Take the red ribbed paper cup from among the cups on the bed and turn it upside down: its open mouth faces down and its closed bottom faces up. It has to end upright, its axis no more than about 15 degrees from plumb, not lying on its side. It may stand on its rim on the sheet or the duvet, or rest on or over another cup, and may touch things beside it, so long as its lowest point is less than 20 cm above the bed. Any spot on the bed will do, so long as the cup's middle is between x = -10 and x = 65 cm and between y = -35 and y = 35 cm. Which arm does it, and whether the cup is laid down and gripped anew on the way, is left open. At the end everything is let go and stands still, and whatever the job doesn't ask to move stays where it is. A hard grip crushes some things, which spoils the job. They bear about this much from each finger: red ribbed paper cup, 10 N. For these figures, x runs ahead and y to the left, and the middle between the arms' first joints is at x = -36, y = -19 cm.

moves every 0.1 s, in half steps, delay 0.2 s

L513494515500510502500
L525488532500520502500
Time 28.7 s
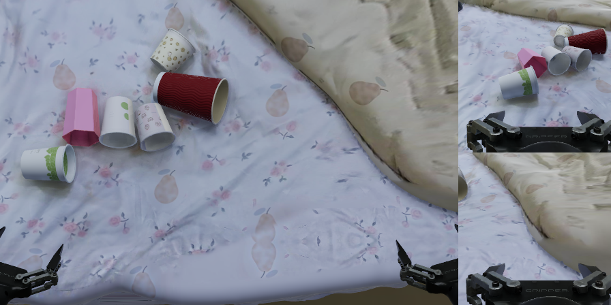C573 R584765299478557579596498527104e575726151 L421762296522555580596500473104e430730151

L543482558501536506500e367506562
L555478574501548508500e332498595
L566478589501556508500
L571480600501558508500
L572482608501556510500
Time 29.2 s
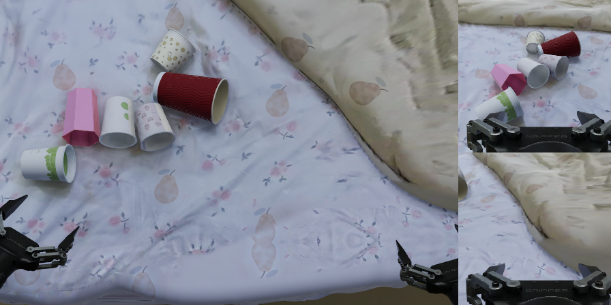C573 R584765299478557579596498527104e575726151 L431759308542557571584504447104e405730167

L570484610501556510500e369436706
L572488608501556508500e406432713
L566494609501554510500
L572494610501556510500
L579492620503560510500
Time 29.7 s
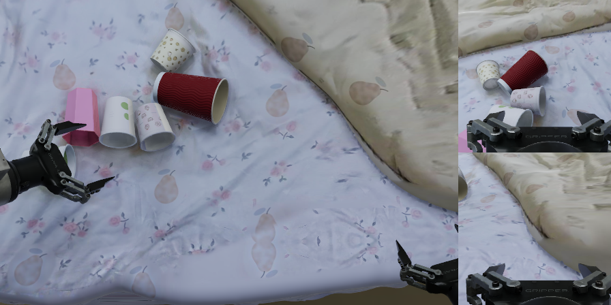C573 R584765299478557579596498527104e575726151 L451755332568560542547509412104e376722215

L581496617503562510500
L574500612501560510500
L558508585501552508500e591438673
L548512568501544508500e575404642
L524518546499530508500
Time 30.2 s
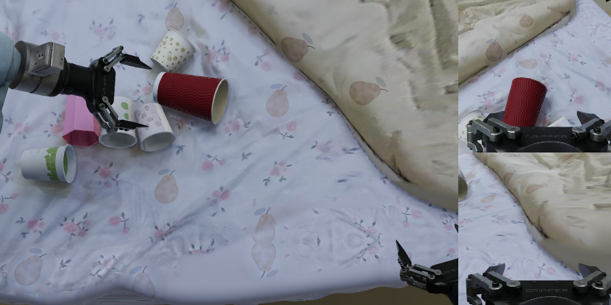C573 R584765299478557579596498527104e575726151 L472756355576565503493513401104e392720265

L517516535499520508500
L504512518498508504500
L497506508
L494502503
hold
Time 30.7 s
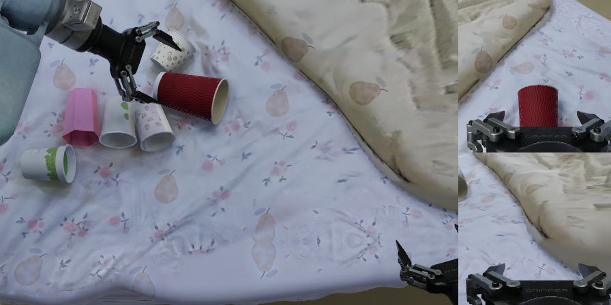C573 R584765299478557579596498527104e575726151 L478759363572569487472512405104e404705286

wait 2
L514518497503500506500
L526538496503498514500
L545562488504498518495
L555576487506498520495e508500505
L555572485503500512495e513500507
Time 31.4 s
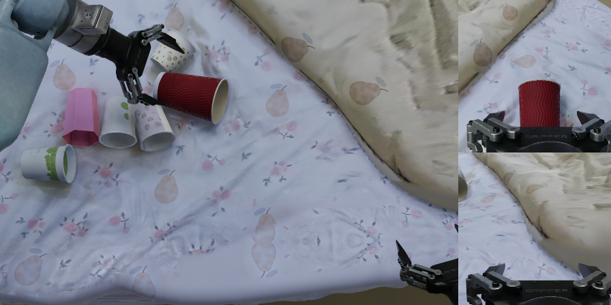C573 R584765299478557579596498527104e575726151 L481764364567573490473512404103e404706286

L545560486500502504495
L530544493498500500495
L521536492498500500495
L512522499500500502495
L508516499500502502495
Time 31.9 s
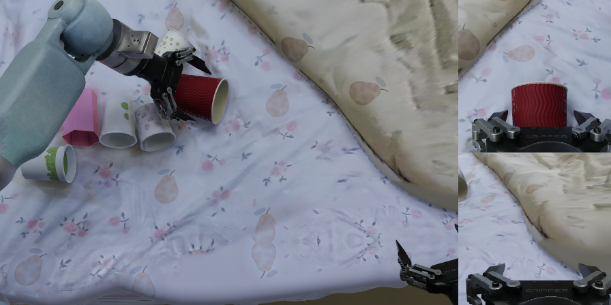C573 R584765299478557579596498527104e575726151 L492778362563577492473512404095e407708287

L506508499500500500495e501490506
L502504500500500500495e496490502
L496502500500500502495
L498500500500500500495
L500502500500500500495
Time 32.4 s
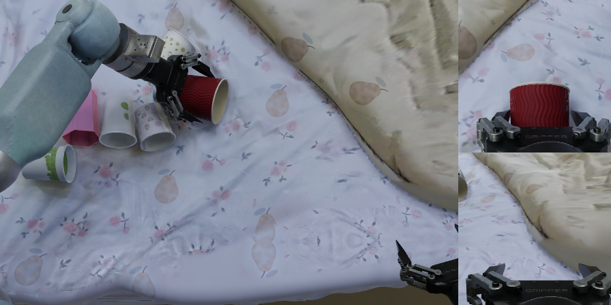C573 R584765299478557579596498527104e575726151 L493780362563578492473512405088e408708288

L500502500500500500495
L500500500500500500495
hold
hold
hold
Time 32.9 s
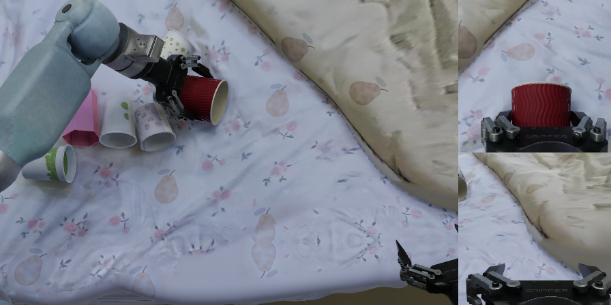C573 R584765299478557579596498527104e575726151 L493780362563578492473512405082e408707288

L504486500
L508472499502500502500
L518446500508504505500
L526428500515508509500
L534430497528516518500
L534444495538524525500
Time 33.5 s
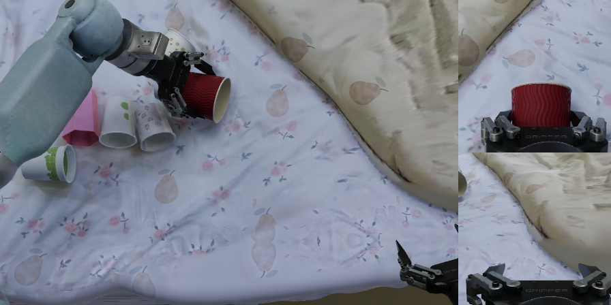C573 R584765299478557579596498527104e575726151 L495774361560580493471514405081e407705288

L535460491532522521500
L530472493525518516500e499460510
L514490497513508509500e499474506
L504494498
hold
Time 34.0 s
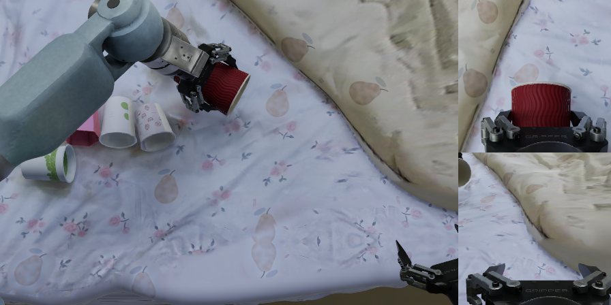C573 R584765299478557579596498527104e575726151 L502764361546588506454530416081e406696290

hold
hold
L506494501508506505500
L514490501519512510500
L532484499530518519500
L542486496538524525500
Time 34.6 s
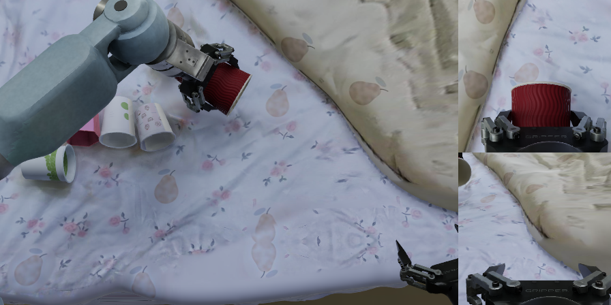C573 R584765299478557579596498527104e575726151 L502763361543590509451532419081e406694291

L552488495543530528500
L548494496545530530500
L550500498547532530500
L548506500547532532500
L542514500547530532500
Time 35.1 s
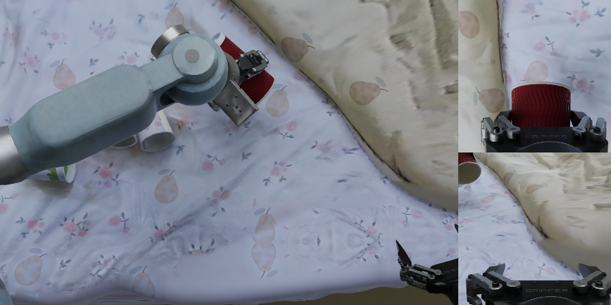C573 R584765299478557579596498527104e575726151 L511761363526590536427543447081e412687295

L540516502547530532500e548498518
L530522503545528532500e546504516
L530528499543528532500
L520530502545528532500
L517528507547530532500
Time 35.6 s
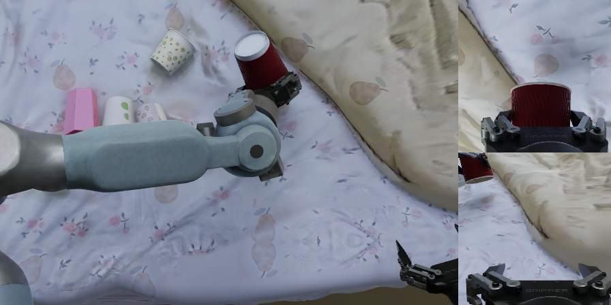C573 R584765299478557579596498527104e575726151 L521763367516572567407533486081e423685300

L509530507541526529500e526538502
L505530506534520525500e514554497
L498542502519510516500
L502544500511508511500
L502534502506504505500e497552488
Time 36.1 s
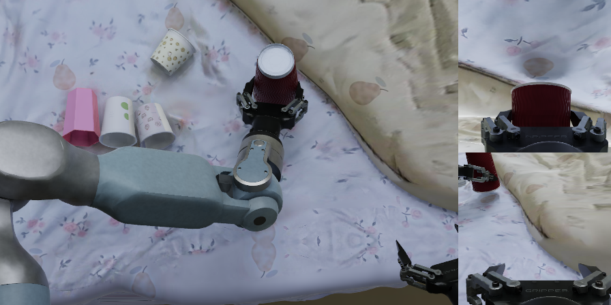C573 R584765299478557579596498527104e575726151 L524769369518547586402509516081e431690301

L498532500e486560483
L496526498
L498514500
L500506502
L500506500e493518493
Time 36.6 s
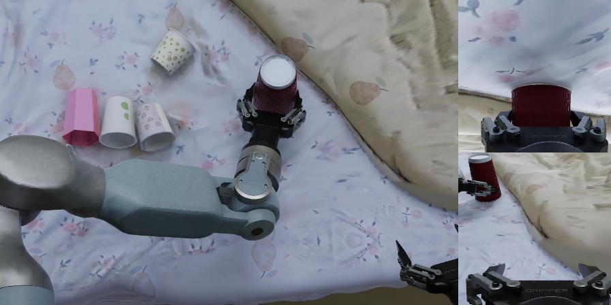C573 R584765299478557579596498527104e575726151 L524775370519544588402504518081e431699299

L500506498e493518493
L496506498
L498506498
L498506498
L498506498
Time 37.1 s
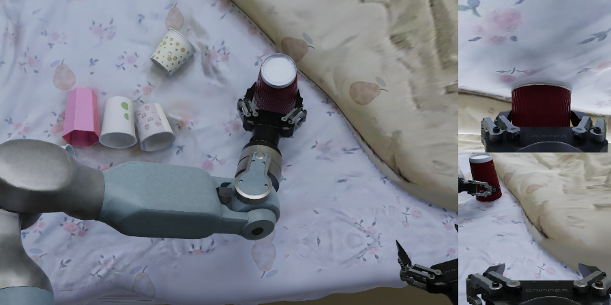C573 R584765299478557579596498527104e575726151 L525775370519544588402505519081e430701298

L498506498
L498504498
L498504498
L498504498
L498504498
L498504498
L498504498
L498504498500500500522
L498504498500500500522
L500492496500500500517
L501478494502500500505e485510493
L498462474e475508492
L496456454
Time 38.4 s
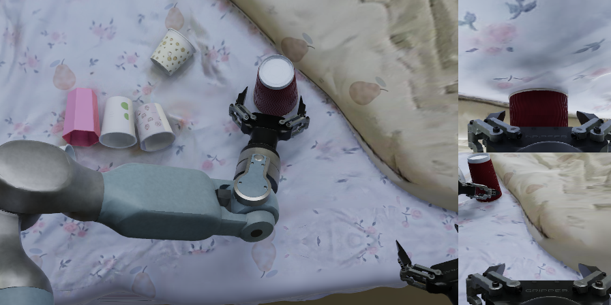C573 R584765299478557579596498527104e575726151 L523776369518545588402504518103e430702298

L499434442
L499416440
L499412446
L502420452e478482498
L503436466e482490498
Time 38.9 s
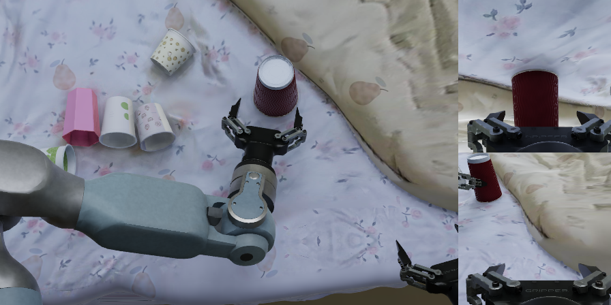C573 R584765299478557579596498527104e575726151 L520764357517545588402503517103e424699297

L504450476
L505470488
L504482498
L504492502
L504492502
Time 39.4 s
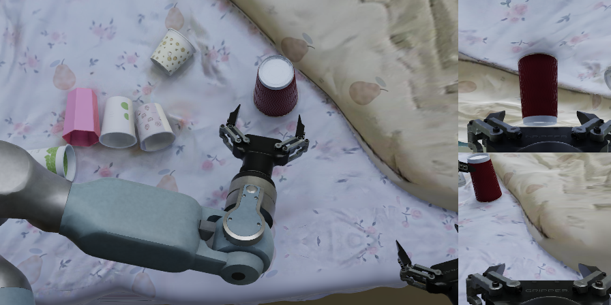C573 R584765299478557579596498527104e575726151 L520753350518545588402504518103e421696297

L504492502
L502492502
L502492502
L502494500
hold
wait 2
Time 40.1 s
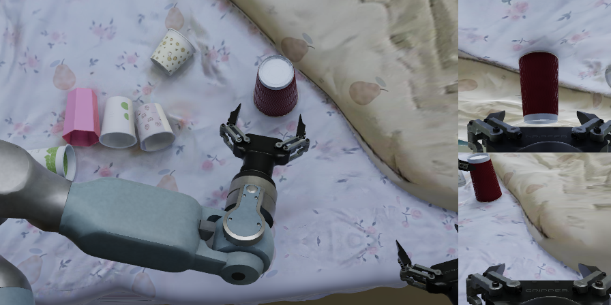C573 R584765299478557579596498527104e575726151 L520752350518545588402504518103e421696297

hold
hold
hold
hold
hold
